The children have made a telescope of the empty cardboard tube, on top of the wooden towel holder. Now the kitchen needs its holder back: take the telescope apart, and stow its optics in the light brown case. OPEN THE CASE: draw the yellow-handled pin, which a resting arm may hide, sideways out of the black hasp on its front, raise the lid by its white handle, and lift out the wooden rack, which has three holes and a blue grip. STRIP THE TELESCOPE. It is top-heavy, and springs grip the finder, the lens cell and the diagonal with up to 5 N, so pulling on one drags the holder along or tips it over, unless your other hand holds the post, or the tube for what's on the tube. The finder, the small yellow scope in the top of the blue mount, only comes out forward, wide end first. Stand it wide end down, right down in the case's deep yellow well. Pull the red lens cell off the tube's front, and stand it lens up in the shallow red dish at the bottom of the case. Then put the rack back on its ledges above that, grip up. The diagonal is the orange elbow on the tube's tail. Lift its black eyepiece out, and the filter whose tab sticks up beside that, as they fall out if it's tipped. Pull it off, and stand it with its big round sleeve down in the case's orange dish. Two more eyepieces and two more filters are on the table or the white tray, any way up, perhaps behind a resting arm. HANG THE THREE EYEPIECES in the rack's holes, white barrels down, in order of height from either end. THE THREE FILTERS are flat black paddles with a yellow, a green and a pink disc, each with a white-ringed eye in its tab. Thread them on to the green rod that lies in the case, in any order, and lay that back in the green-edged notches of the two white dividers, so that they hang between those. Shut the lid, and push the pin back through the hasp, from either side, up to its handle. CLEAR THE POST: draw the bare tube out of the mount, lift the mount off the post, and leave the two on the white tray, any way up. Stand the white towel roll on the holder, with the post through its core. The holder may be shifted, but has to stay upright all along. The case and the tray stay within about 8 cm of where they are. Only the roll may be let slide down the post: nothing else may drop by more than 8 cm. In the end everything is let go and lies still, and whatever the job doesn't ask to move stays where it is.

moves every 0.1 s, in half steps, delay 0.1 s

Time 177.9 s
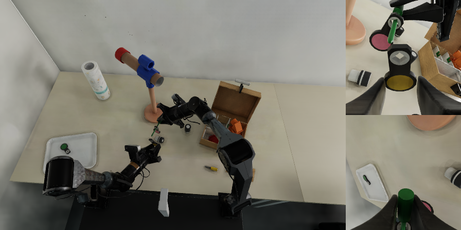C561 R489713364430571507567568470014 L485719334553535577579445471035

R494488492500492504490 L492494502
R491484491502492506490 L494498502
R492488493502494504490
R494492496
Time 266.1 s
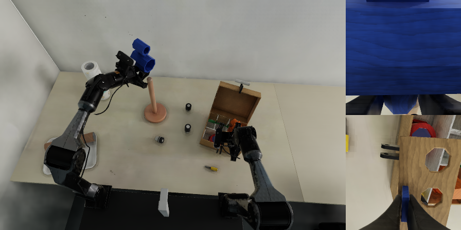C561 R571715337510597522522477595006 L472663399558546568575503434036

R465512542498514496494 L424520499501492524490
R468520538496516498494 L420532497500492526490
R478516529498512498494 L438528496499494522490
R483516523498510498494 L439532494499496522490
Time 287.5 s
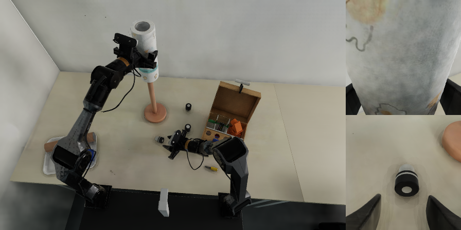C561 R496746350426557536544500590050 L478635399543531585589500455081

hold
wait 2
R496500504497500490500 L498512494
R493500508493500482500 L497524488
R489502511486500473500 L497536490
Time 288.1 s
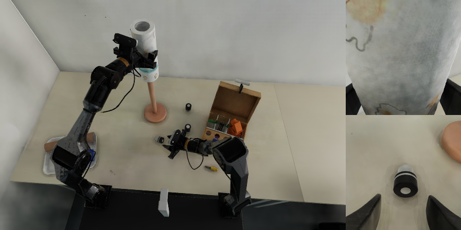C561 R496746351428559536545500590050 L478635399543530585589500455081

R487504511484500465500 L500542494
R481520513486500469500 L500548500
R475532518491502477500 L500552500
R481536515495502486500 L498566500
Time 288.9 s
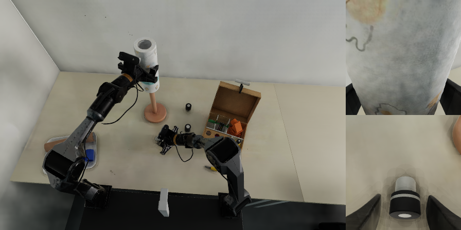C561 R488751355439573529544500590050 L478655398543531585589500455081

R504508502 L500578498
R504506502500500496493 L500580498
R504506502500500496493 L500582500
R504506502 L500582500
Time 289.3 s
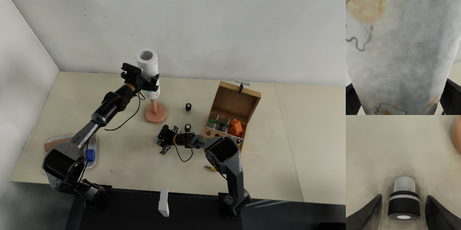C561 R488751355439573530544500590045 L478668398543530585589500455081

R506508500 L502586502
R504506500 L502596502
R502504500 L502596502
L502598502
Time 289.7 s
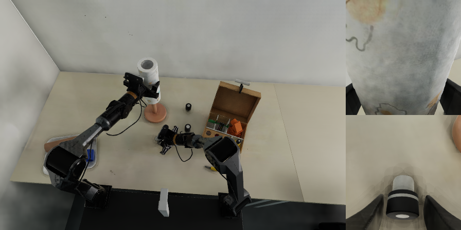C561 R488752356440574530544500590044 L478680398543529586589500455081

L502598502
L502594500
R500498500500500500460 L502594500
R500498500500500500460 L502586498
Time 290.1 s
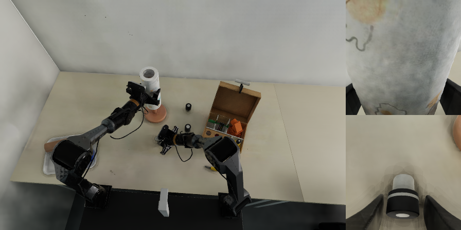C561 R488752356440574529544500590038 L478694399543529586589500455081

R500498500500500500468 L502576498
R500500500500500500468 L500562498
R500500500500500500468 L500552498
L500546496
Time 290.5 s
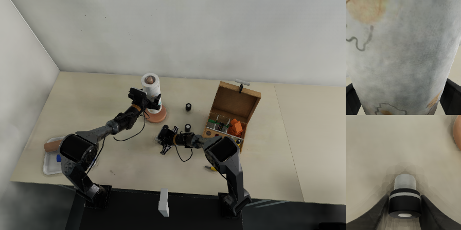C561 R488752355440575529544500590032 L478704399543529586589500455081

L500544496
L500538496
L500536494
L500534494
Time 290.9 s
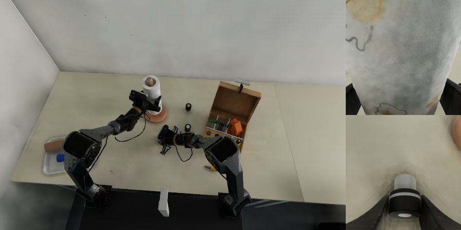C561 R488752355440575529544500590032 L478708399543528586589500455081

L500536494
L500536494
L500534494
L498528494
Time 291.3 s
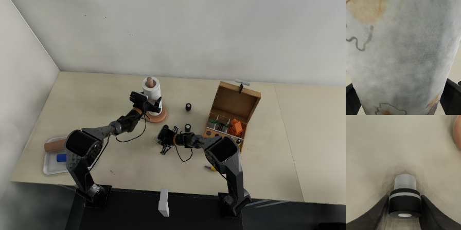C561 R488752355440575529544500590032 L479711399543528586589500455081

L498524494
L498520494
L498520494
L498520494
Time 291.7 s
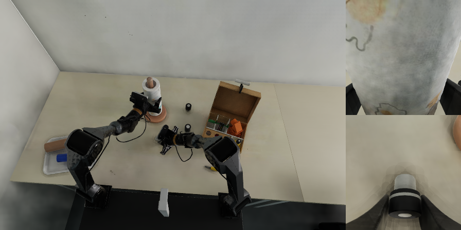C561 R488752355440575529544500590032 L479712399543528586589500455081

L498520494
L498518494
L500510496
L500504498
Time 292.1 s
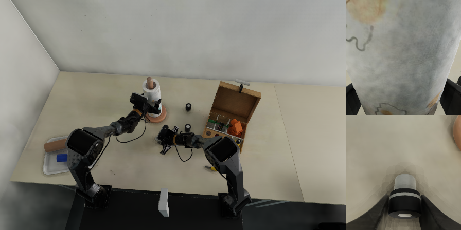C561 R488752355440575529544500590032 L478714398543530585589500455081

hold
hold
R502470502502500500490
R504440504504500498490
R524428529517502491490
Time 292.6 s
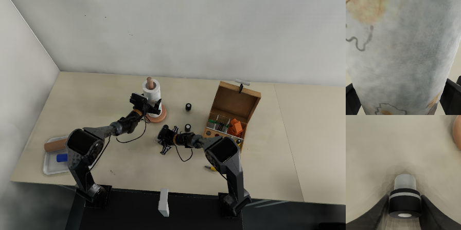C561 R489751355441575529544499590032 L478714398543530585589500455081

R541428554531502486490
R556444565539502478490
R566456568538504474490
R551468551529502480490
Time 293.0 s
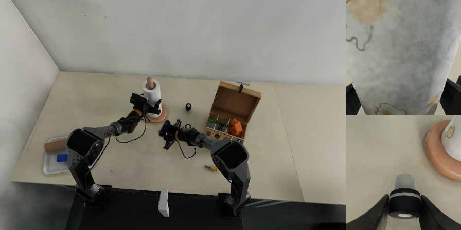C561 R495741362447575540543482589032 L478714398543530585589500455081

R553468547527502480490
R557464551529504478490
R551468543525504480490
R557466543525504476490
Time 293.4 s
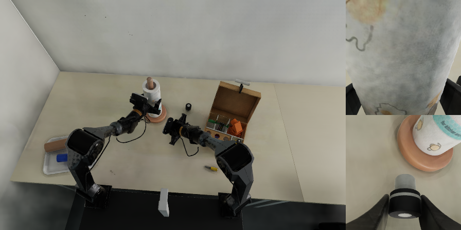C561 R503737369457574552539463585032 L478714398543530585589500455081

R565462542526504474490
R556464537523504479490
R560460536523506477490
R566458538526504472490
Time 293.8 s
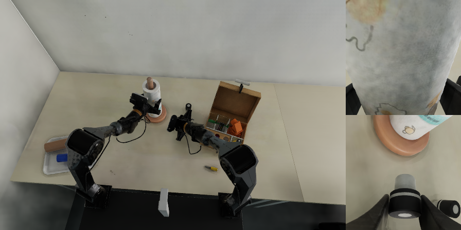C561 R512733375468574560533449580032 L478714398543530585589500455081

R560462532523506477490
R566460532522506475490
R576460527520508473490
R569466522516508475490
